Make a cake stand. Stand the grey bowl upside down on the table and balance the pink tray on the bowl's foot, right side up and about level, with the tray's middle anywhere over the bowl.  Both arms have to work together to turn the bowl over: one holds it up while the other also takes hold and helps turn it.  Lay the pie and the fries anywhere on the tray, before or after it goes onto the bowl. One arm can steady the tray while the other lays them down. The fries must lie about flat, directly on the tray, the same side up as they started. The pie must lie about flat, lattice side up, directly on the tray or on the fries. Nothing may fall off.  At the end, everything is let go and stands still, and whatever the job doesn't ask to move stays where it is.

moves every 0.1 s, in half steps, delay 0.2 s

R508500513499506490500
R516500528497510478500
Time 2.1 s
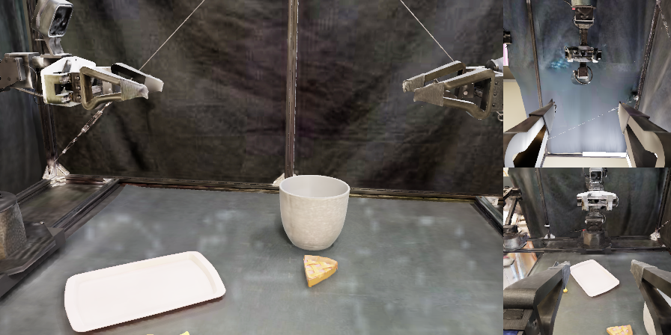C518 R549520386401499514514504599063 L470521401599501487513503599063

R526490541496516470500
R532484548496520466500
R536482548493520465500
R540480545491520465500
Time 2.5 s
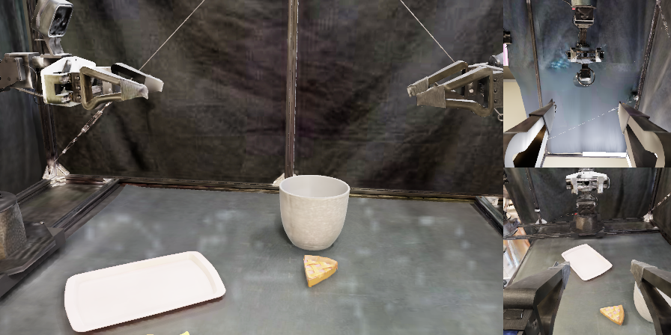C518 R553522391404518521522504598063 L470521401599501487513503599063

R544480541489520463500
R543480537491520465500
R529484524495514476500
R525486521495512480500
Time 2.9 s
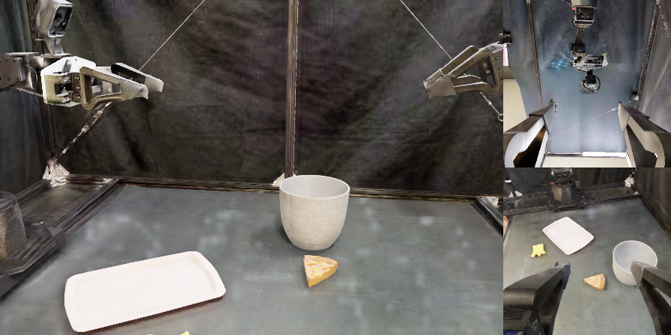C518 R561520398414541530534504594063 L470521401599501487513503599063

R523486519494510483500
R523484521494512483500
R518486518496510484500
R514486512496506488500
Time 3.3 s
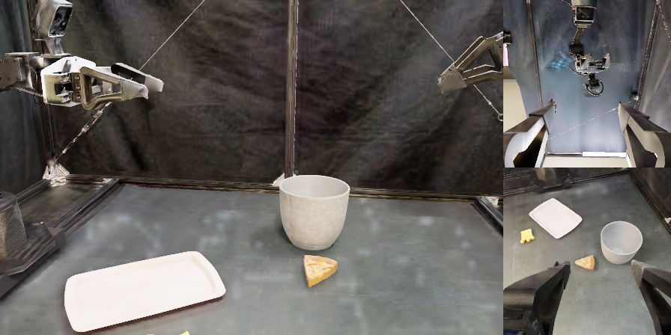C518 R565520401422553533541504591063 L470521401599501487513503599063

R514488512496506488500
R514486514497508490500
R514486512497506490500
R509486511497506492500
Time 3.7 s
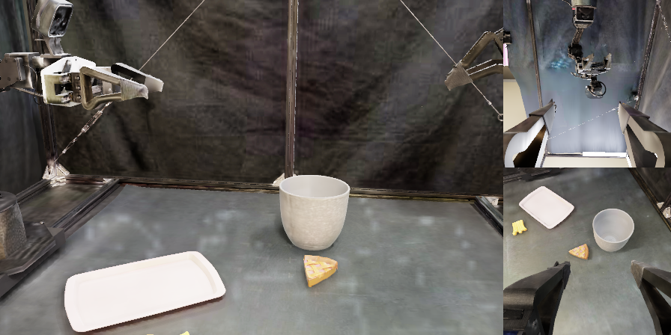C518 R568519403428560534544503590063 L470521401599501487513503599063

R505488509499504494500
R499488504
R499488504
R497488504
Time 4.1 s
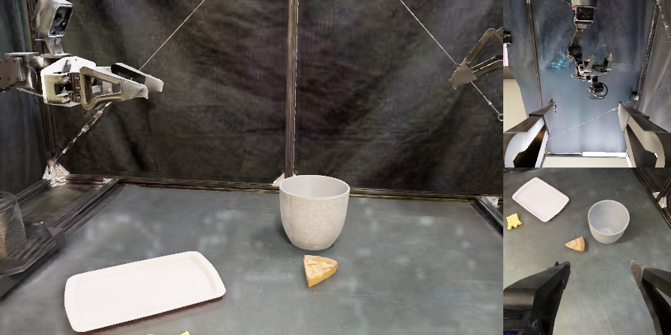C518 R570519404431564534547503588063 L470521401599501487513503599063

R496488502
R498492502
R498494502
hold
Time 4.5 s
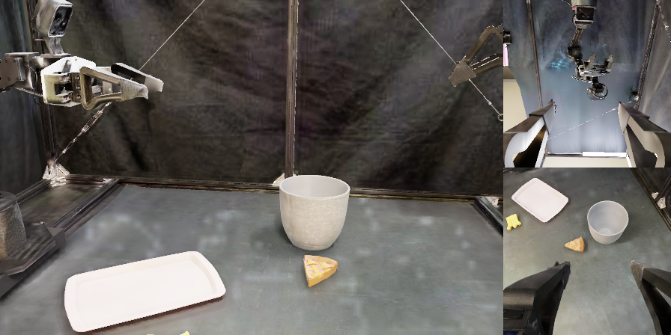C518 R569518404431564535547502588063 L470521401599501487513503599063

hold
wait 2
R490516501491506495500 L499506522501492510500
R482532502481514490500 L496516545501484520500
R471544498474518485500 L489512570501474524500
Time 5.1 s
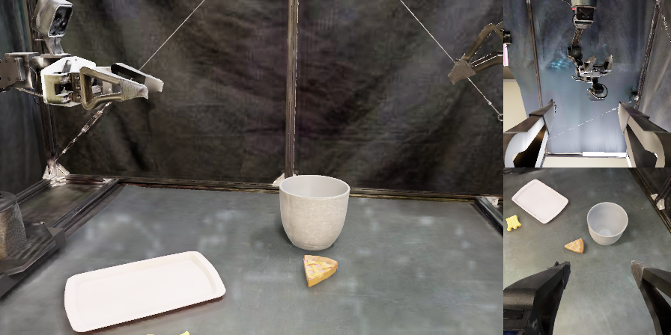C518 R569518404432564535548503588063 L470523401599504488512503599063

R467550496472520484500 L485504583501470526500
R475532497482512488500 L489494558500478516500
R478532499484516488500 L483492557500478516500
R472540500480522484500 L476496564499474522500
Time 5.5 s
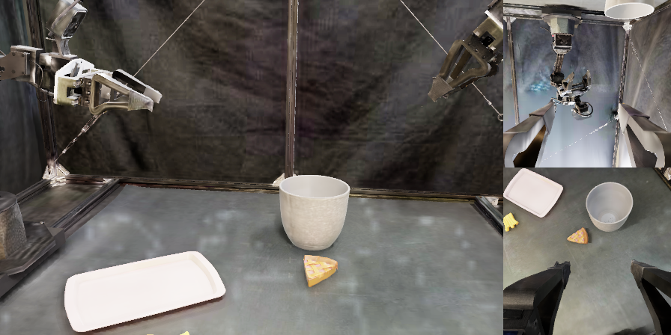C518 R564526405442575531559512580063 L468528413598521503496504600063

R477530497486516488500 L481490553500480516500
R477530497488518487500 L475492556498478516500
R473538497486524486500 L468494561497474521500
R466548498486530482500 L457496570495468527500
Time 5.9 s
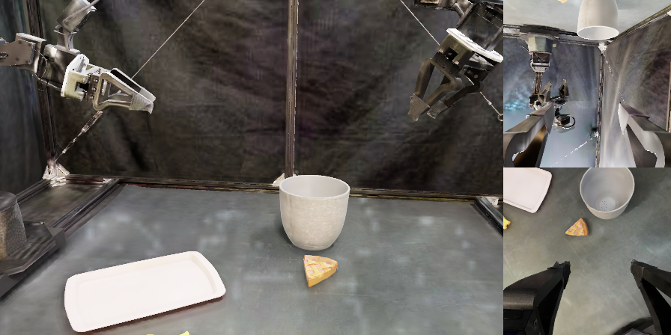C518 R559532405453583530570515570063 L464531422593534514484503599063

R464548499488532481500 L450494569493466527500
R464548499491534481500 L446494566493466527500
R464550501493536481500 L444496564492464529500
R462548501498536482500 L441496558490466530500
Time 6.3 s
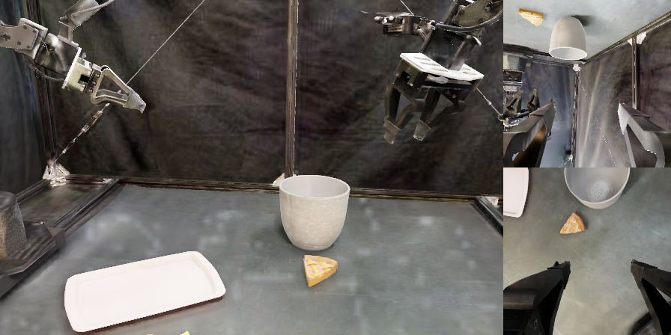C518 R552543406470591529585511552063 L455533433581551529465503594063

R464548501500536484500 L439496554490466530500
R464548501504538485500 L443492546489468526500
R464546501506538487500 L448490537491472521500
R462546501511538491500 L469486522495482511500
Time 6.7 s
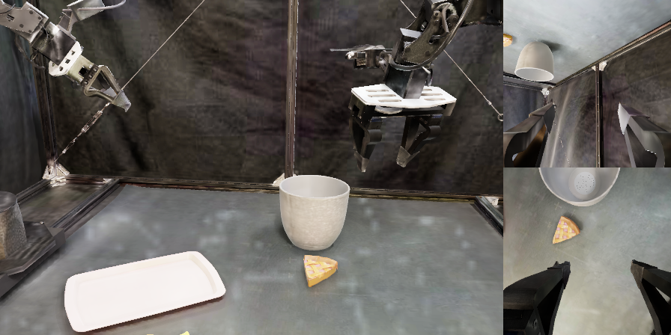C518 R545554407489594532596501528063 L445535442562568539446500584063

R462544501513538492500 L486486514499490504500
R462544501515536494500 L499486506
R462544501518538496500 L501486506
R462542501520538497500 L501486506
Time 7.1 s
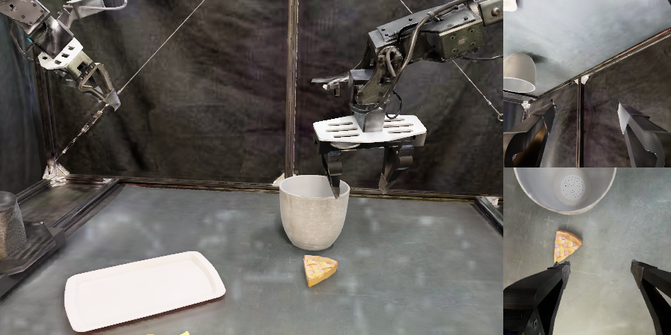C518 R538565408505592538600494502063 L440535445555573541440499580063

R462538501522534499500 L501486506
R476518501516520502500 L501490504
R480512501515516504500 L500494502
R480508503515518506500 L500496502
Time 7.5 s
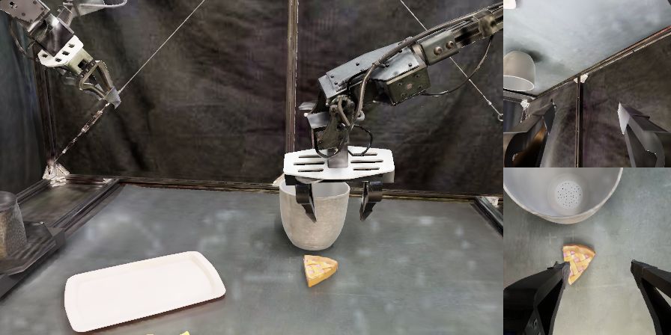C518 R531574408516588544598492480063 L441534445555572542440499580063

R480508501515518504500
R482504500515514504500
R486498498513512504500
R490494497511508505500
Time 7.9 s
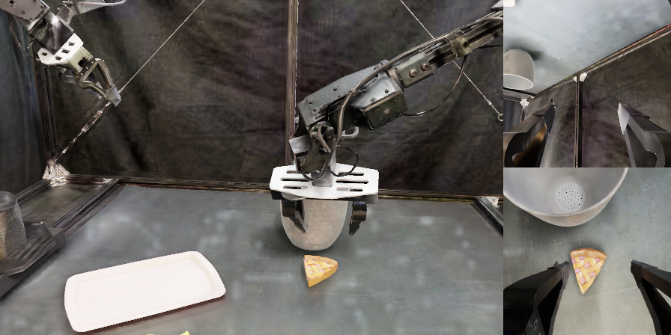C518 R528579409521585548595495468063 L441533445555572542440499580063

R490492497509506505500
R490492497509506505500
R490492499511508507500
R490490499511506507500
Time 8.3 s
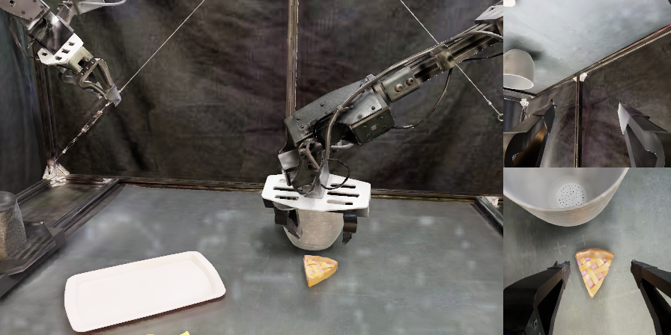C518 R526582410523583550593497463063 L441533445555572542440500580063

R494484499506504503500
R496480499
R500478498
R499478496
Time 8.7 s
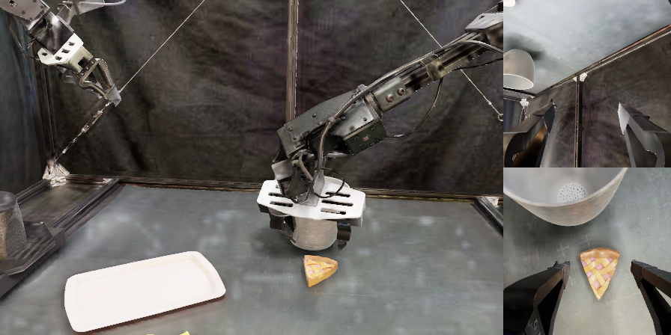C518 R525584410524582552591499460063 L441533445555572542440500580063

R500478498
R498480498
R498482498
R498486500
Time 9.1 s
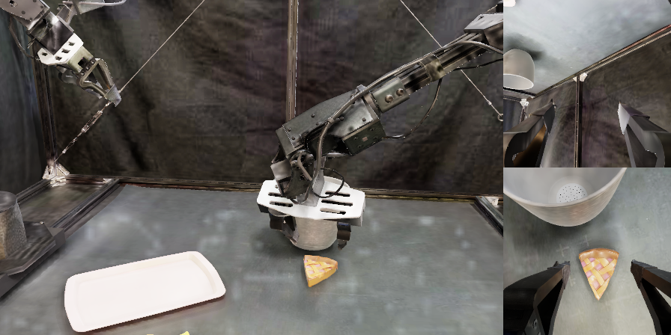C518 R525583410525581553591499460063 L441533445555572542440500580063

R500492500
hold
hold
hold
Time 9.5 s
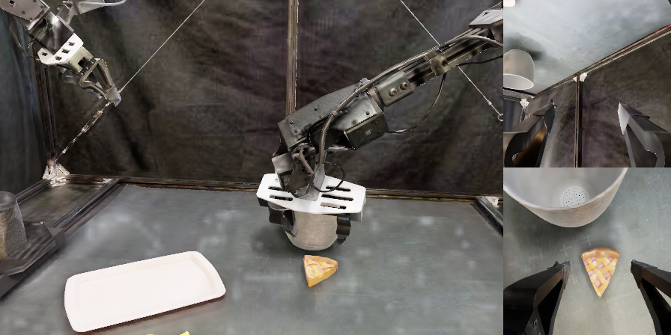C518 R525581410523582553591500460063 L441533445555572542440499580063

hold
R501522496
R503542490500498500500
R501540492
R503546494
R504548498
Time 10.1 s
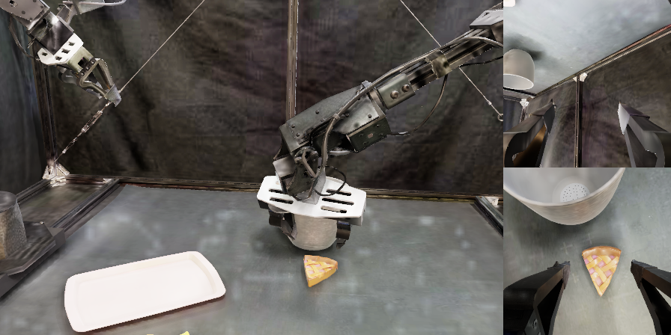C518 R524584408521582553592502460063 L441533445555572542440499580063

R504548498
R506540497
R506534497
R506532497
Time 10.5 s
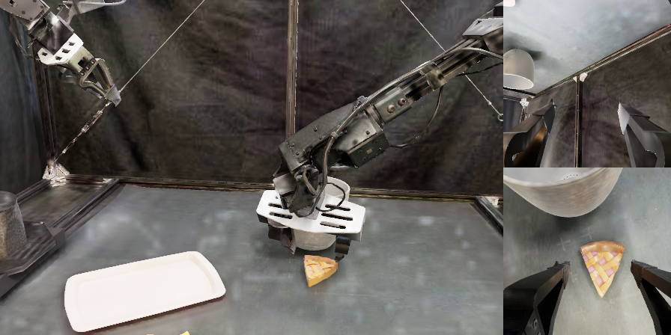C518 R524589408521582553592503460063 L441533445555572542440499580063

R506534499
R506534499
R506534499
R506530499
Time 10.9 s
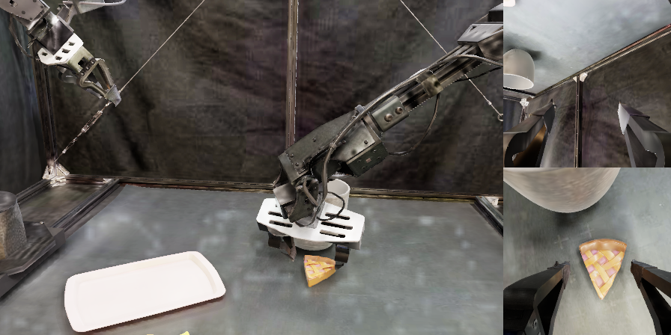C518 R524592408521582553592503460063 L441533445555572542440499580063

R506524499
R506520499
R506518499
R506516499
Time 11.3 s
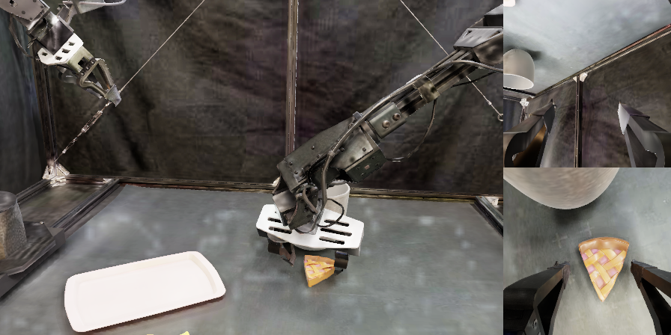C518 R524593408521582553592503460063 L441533445555572542440499580063

R506512499
R504508499
R502504500
hold
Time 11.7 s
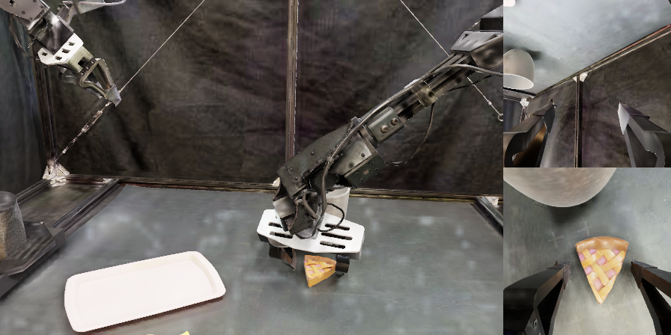C518 R525595408522582553592501460063 L441533445555572542440499580063

hold
hold
R500500500500500500460
R500500500500500500460
R500500500500500500460
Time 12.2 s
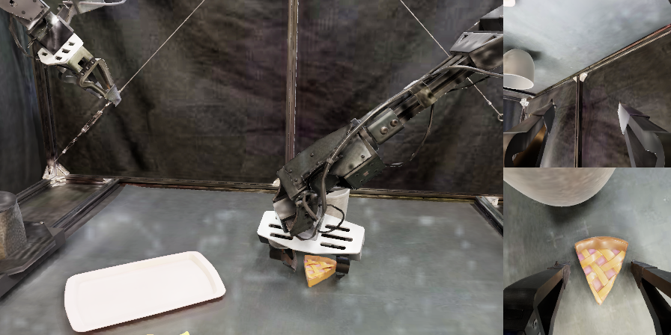C518 R525595408522582553592501460049 L441533445555572542440499580063

R500500500500500500460
R500500500500500500460
R500500500500500500460
hold
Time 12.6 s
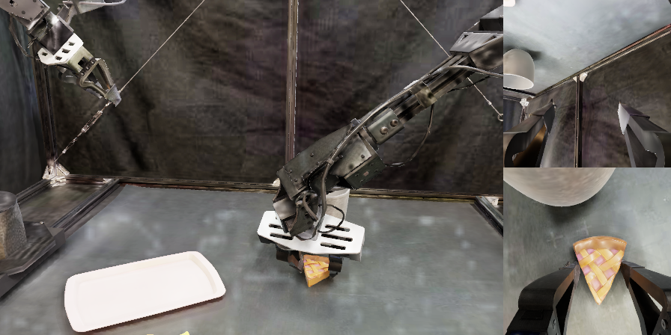C518 R525596408522582553592501460041 L441533445555572542440499580063

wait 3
R496462501500498500490
R492426499498496500490
R465418494492482501490
R436426488484470504490
R422452486481462507490
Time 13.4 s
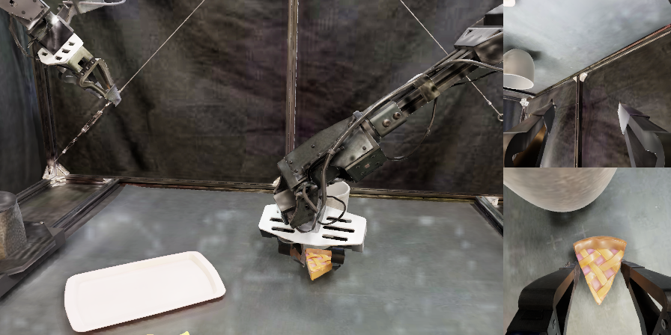C518 R524589408522582553593497464041 L441533445555572542440499580063

R416468487481462509490
R414476487483460508490
R414484489485460508490
R418492490487458506490
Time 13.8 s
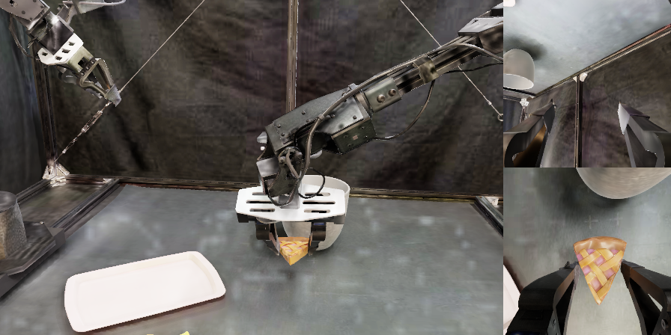C518 R512584404509588547599496490041 L441533445555572542440499580063

R416490491489458507490
R416490493491458507490
R417490495493458507490
R417488495493458509490
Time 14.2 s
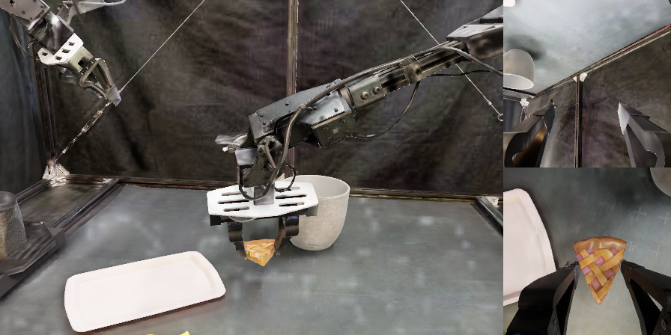C518 R499584400496591541598497518041 L441533445555572542440499580063

R414486493495458511490
R415484497497458510490
R415484495498456512490
R415484495500458512490
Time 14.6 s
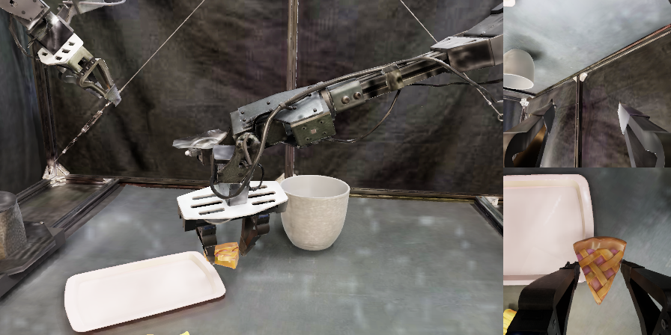C518 R486584397483592535590500545041 L441533445555572542440499580063

R415482497502458514490
R415480495504458516490
R414480493504458516490
R413476495506458517490
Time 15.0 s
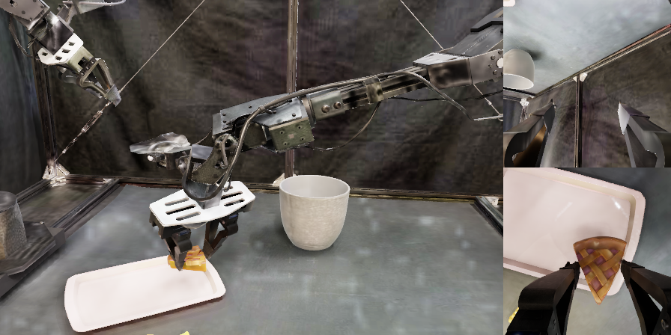C518 R474585395470591530573502568041 L441533445555572542440499580063

R413474495507458519490
R415476497509460519490
R413474497511460521490
R429494499509470519490
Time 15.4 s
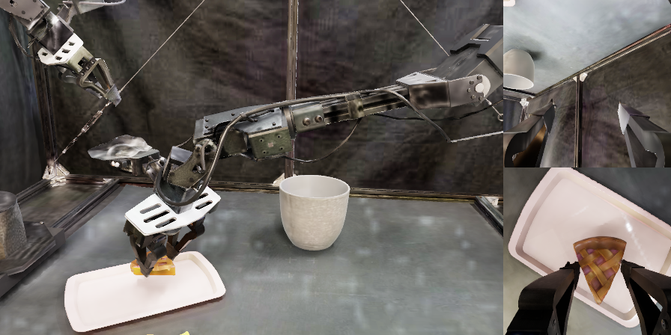C518 R462585392457587523552503586041 L441533445555572542440499580063

R448504503506482515490
R462508505504488514490
R473498508502492512490
R479494507501496510490
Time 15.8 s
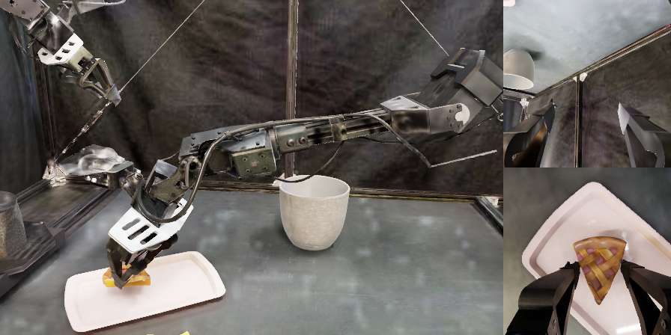C518 R454590390449584520538501592041 L441533445555572542440499580063

R485494510501500508490
R487496510499500506490
R487494510499500506490
R489494509499502506490
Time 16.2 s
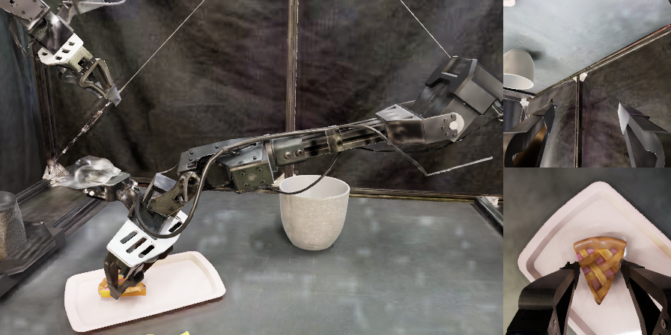C518 R453593390448583520536500593041 L441533445555572542440499580063

R487492512499502508490
R489494511499502508490
R491494511499502506490
R493494511
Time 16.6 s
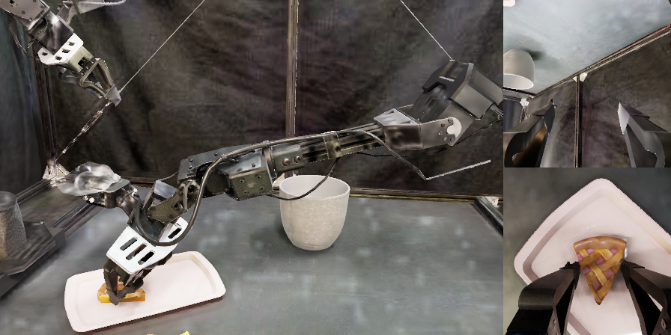C518 R452595390446582520536501593041 L441533445555572542440499580063

R495494511
R495494511
R495492511
R495492511
R495492509
R497492508
R497494506
